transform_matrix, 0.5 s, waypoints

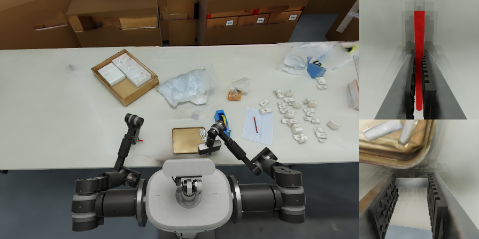R 383 -163 26, -1 0 -100, 20 -98 0, 25. L 514 331 25, -1 1 -100, 98 -18 -1, 6. Camera -161 20 1320, 54 0 -84, -3 -100 -2
right matrix: 0.979 0.204 -0.005 0.383 0.204 -0.979 -0.005 -0.163 -0.006 0.004 -1.000 0.026; gripper: 0.025
left matrix: 0.176 0.984 -0.009 0.514 0.984 -0.176 0.006 0.331 0.005 -0.010 -1.000 0.025; gripper: 0.006

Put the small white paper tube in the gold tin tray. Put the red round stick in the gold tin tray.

right matrix: 0.979 0.202 -0.002 0.385 0.202 -0.979 0.005 -0.162 -0.001 -0.006 -1.000 0.059; gripper: 0.019
left matrix: 0.175 0.985 -0.007 0.515 0.985 -0.175 0.001 0.331 0.000 -0.007 -1.000 0.056; gripper: 0.000
